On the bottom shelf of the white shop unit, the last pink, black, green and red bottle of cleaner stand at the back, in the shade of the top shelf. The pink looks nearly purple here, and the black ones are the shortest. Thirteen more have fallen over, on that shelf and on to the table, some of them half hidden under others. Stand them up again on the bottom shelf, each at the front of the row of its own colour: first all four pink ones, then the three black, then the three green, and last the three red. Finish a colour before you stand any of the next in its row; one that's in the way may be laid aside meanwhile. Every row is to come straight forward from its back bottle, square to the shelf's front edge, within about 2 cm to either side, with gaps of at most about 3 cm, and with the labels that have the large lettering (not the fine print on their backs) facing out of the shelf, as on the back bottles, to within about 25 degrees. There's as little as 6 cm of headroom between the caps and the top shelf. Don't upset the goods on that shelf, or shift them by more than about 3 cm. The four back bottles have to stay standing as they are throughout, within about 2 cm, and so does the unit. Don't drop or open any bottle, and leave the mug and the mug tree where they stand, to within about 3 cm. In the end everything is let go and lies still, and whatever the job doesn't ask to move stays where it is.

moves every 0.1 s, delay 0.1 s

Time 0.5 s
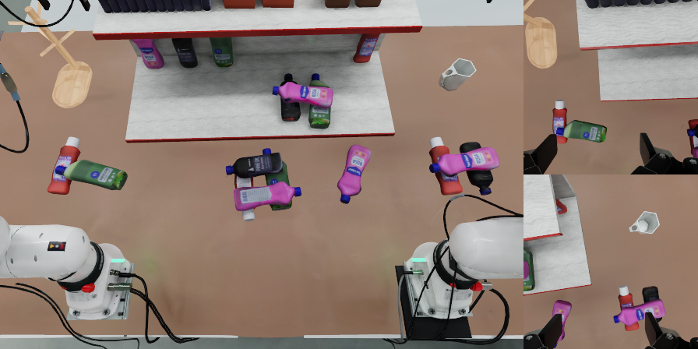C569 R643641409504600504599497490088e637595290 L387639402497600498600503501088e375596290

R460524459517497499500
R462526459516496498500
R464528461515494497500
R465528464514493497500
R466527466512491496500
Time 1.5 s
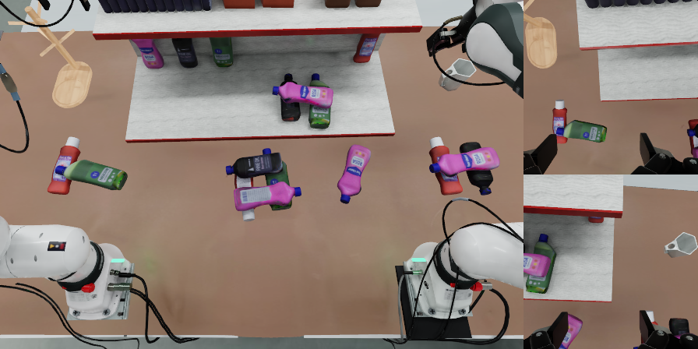C569 R612661391504594534599492512079e635596251 L387639402497600498600503501088e375596290

R470521471506482495500
R470521472505481495500
R470520472504480495500
R469520472504479496500
R468519472503479497500
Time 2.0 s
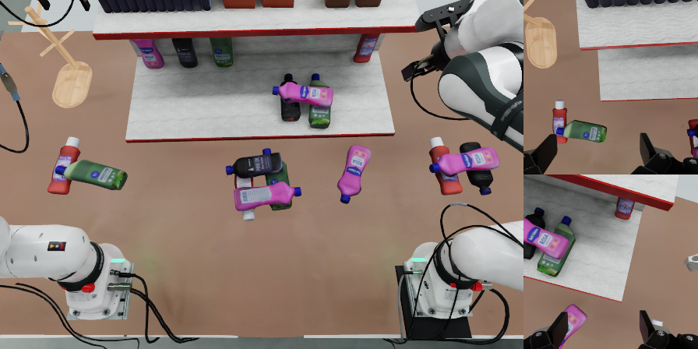C569 R601670383501593537594486532079e637598245 L387639402497600498600503501088e375596290

R467519472503478498500
R467519472502478498500
R466519472501478499500
R465519472500478500500
R464518473500478501500
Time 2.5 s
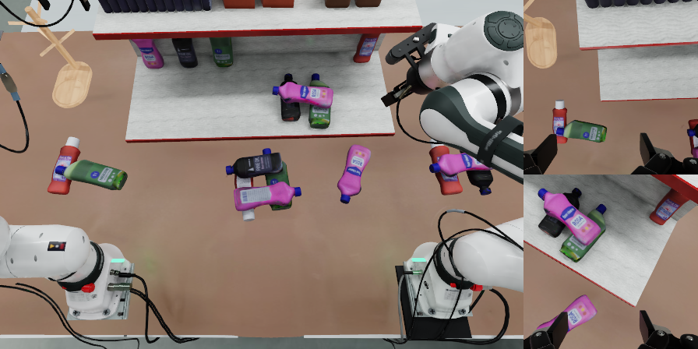C569 R587680374495593536580482558079e642599244 L387639402497600498600503501088e375596290

R463518473500478502500
R463519474499478502500
R463520475498478503500
R462521476497478503500
R461522478497478503500
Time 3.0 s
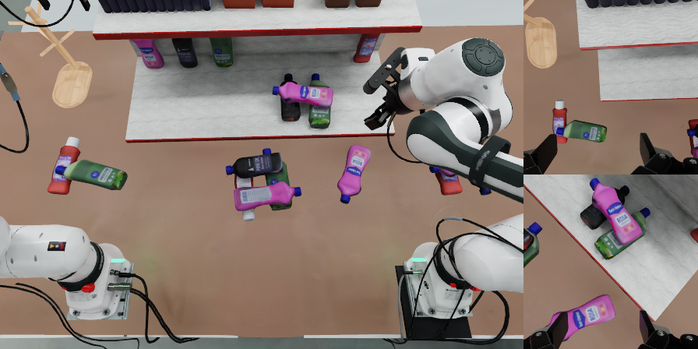C569 R574688364486594532561483577079e646598246 L387639402497600498600503501088e375596290

R460523479496479503500
R459524480496479504500
R459524480496480504500
R459523480496480504500
R459523480496481504500
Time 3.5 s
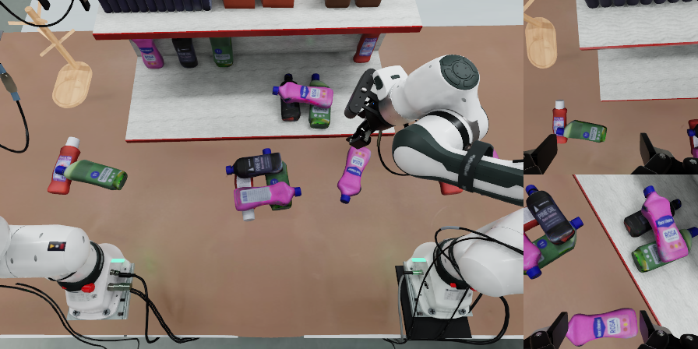C569 R562696356478595524542487590079e647597253 L387639402497600498600503501088e375596290

R459522480496482504500
R458522480496482504500
R458521481496483504500
R456520481496483504500
R455519483496484504500
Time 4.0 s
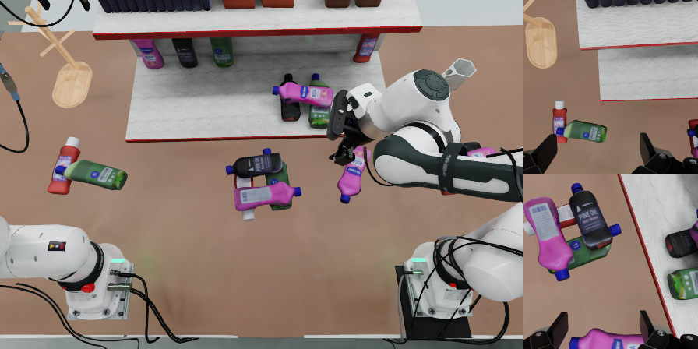C569 R548706346470595512519493598079e643594264 L387639402497600498600503501088e375596290

R454519483496485504500
R454519484496486504500
R454520484496487504500
R454520484497488504500
R454520485497489504500
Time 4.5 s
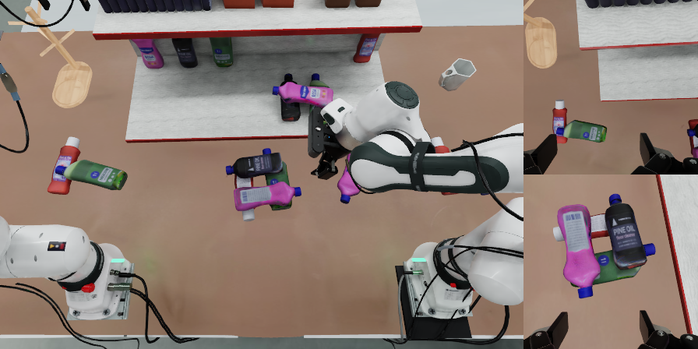C569 R534713338465594502502498600079e635593273 L387639402497600498600503501088e375596290

R454521485498490504500
R454521485498491504500
R454522485498492504500
R454523485498492503500
R464517490499495503500
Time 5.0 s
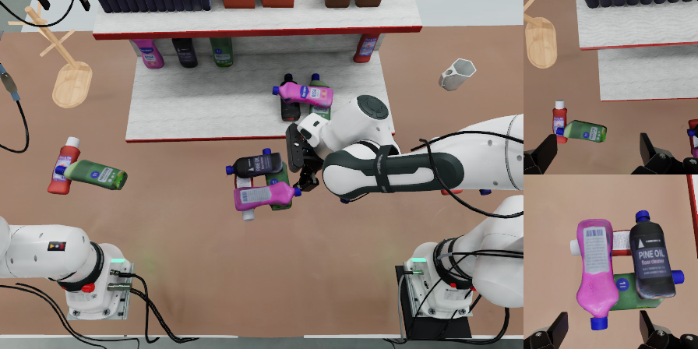C569 R521721332463593496492501600079e625594280 L387639402497600498600503501088e375596290

R467518492499496502500
R470517494499497502500
R472516494499497503500
R477511496500497503500
R480512497
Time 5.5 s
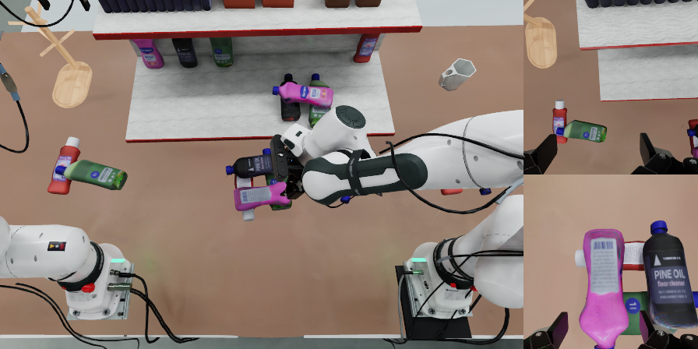C569 R513728328462592493487502599079e615597285 L387639402497600498600503501088e375596290

R483511499
R485510499
R486510499
R486509499
R486508499
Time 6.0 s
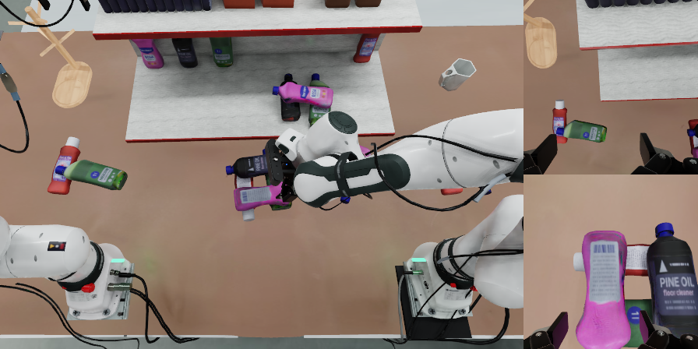C569 R510733327462592493486502599079e610599287 L387639402497600498600503501088e375596290

R486508499
R487507499
R488505499
R490502499
R491500500
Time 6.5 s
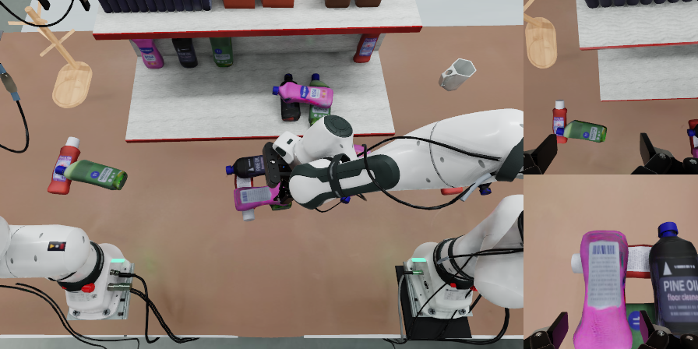C569 R508736327462592492485502599079e607600288 L387639402497600498600503501088e375596290

R491498500
R491498500
R492498500
R493499500
R495500500
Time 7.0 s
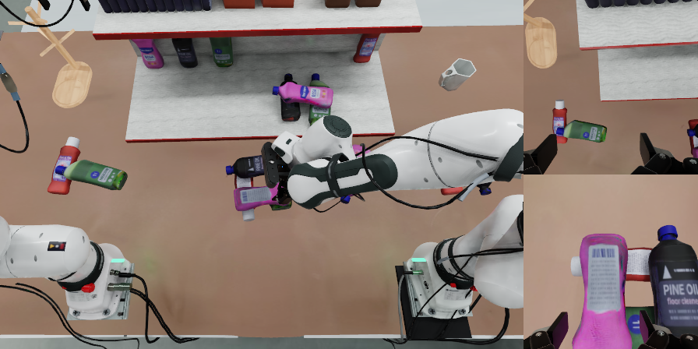C569 R507735327461592493485502599079e607600288 L387639402497600498600503501088e375596290

R497500500
hold
hold
hold
hold
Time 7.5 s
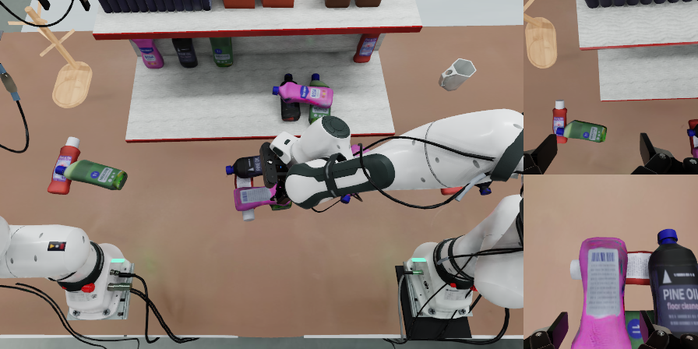C569 R506735327460592493485502599079e606601289 L387639402497600498600503501088e375596290

R499504499
R497509498
R493517498
R490524499
R488527500
R487529500
R488526501
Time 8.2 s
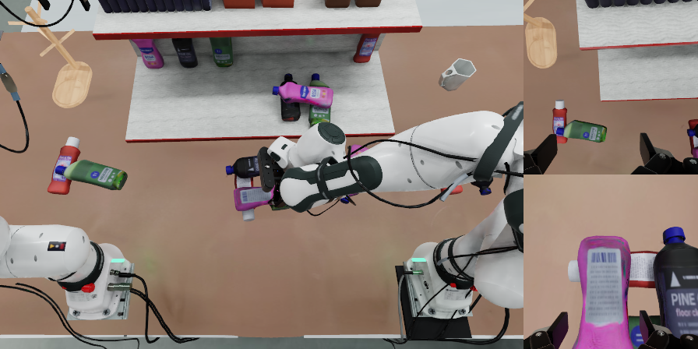C569 R503742326461592493485501599079e601604291 L387639402497600498600503501088e375596290

R489523501
R490519502
R491515502
R493512502
R494510503
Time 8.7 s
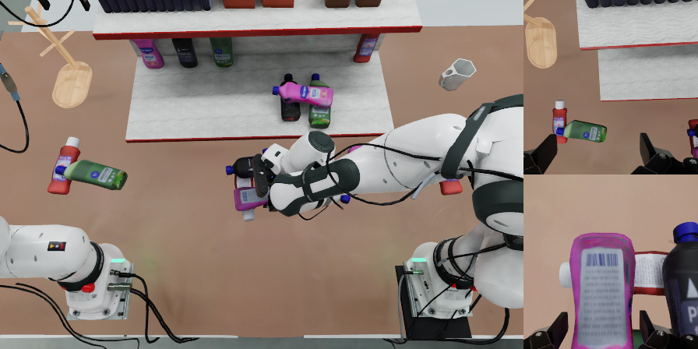C569 R500750325461592493485501599079e594608294 L387639402497600498600503501088e375596290

R496507501
R498505499
R499503499
hold
hold
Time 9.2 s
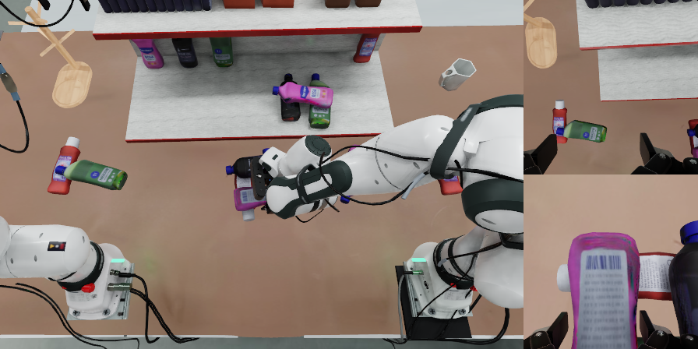C569 R499753324461592493485501599079e592610295 L387639402497600498600503501088e375596290

R500499503
R500499503
R500500503
hold
hold
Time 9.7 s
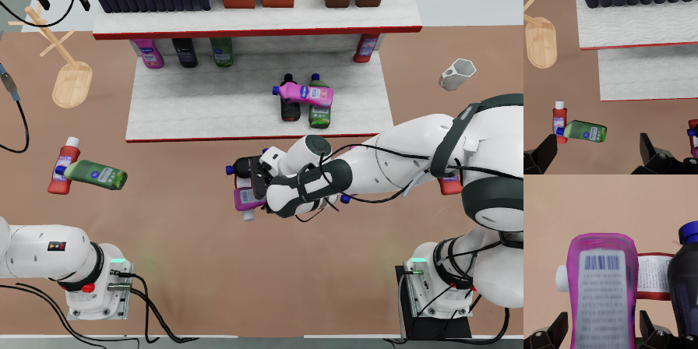C569 R499752325460592493485501599079e592610296 L387639402497600498600503501088e375596290

R499501499500500499460
R499501498500500499460
R499501498500500499460
R500501499500500499460
R500495499500500499460
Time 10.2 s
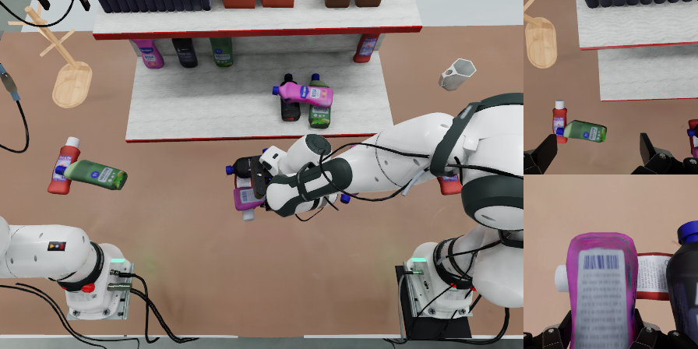C569 R499753325460592493485502599064e592610296 L387639402497600498600503501088e375596290

R500489499500500499460
R500476499
R500464499
R501457499494506499490
R501450499489511499490
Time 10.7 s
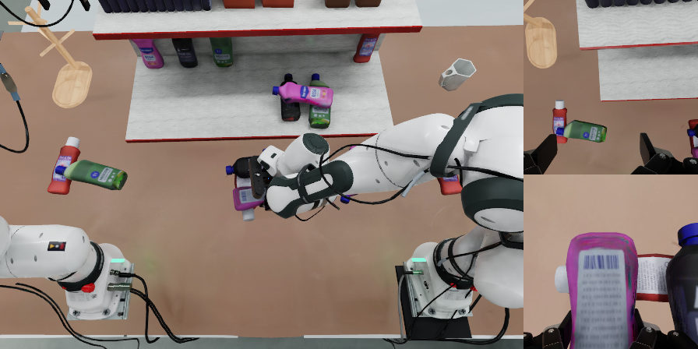C569 R498751325462592492486503599064e593609295 L387639402497600498600503501088e375596290

R501449501485516498490 L504502498500497500500
R501451503484518498490 L509505496500494500500
R500456506483519497490 L519511493500486500500
R499460507483519496490 L529516491501481500500
R497464509483520495490 L537519492501476500500
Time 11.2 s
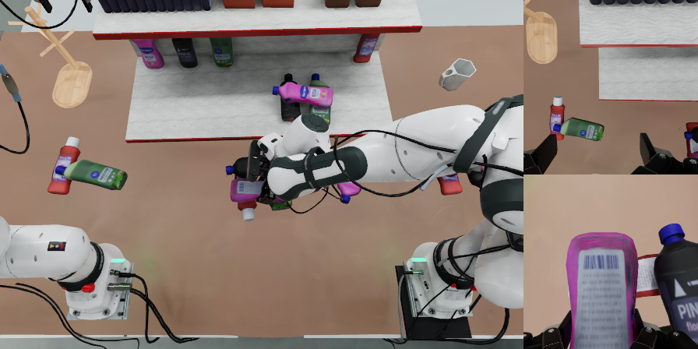C569 R497741326463591482505521598064e597606294 L389640402497600497600503508088e375596290

R495466512483520494490 L541520492502474500500
R494467514483520493490 L541520493503472499500
R493468515483520493490 L539519494503472499500
R492471517483520493490 L537518494503472498500
R491474518483520492490 L536517493504472498500
